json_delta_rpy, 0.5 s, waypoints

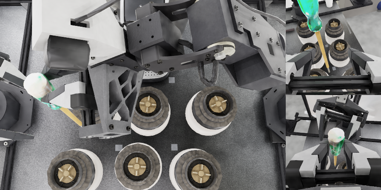R -65 123 499, -10 86 -50, 99 12 1, 24. L -82 181 402, -24 -87 -44, -96 27 -2, 62. Camera -163 -2 805, 27 2 -96, 0 -100 -2

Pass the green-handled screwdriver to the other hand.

{"right": {"position": {"x": -11.6, "y": 0.2, "z": -0.4}, "rotation": {"roll": 0.2, "pitch": 0.8, "yaw": 1.5}, "grip": 0.00}, "left": {"position": {"x": 12.0, "y": -10.0, "z": 68.0}, "rotation": {"roll": -2.4, "pitch": 1.2, "yaw": 2.7}, "grip": 0.87}}
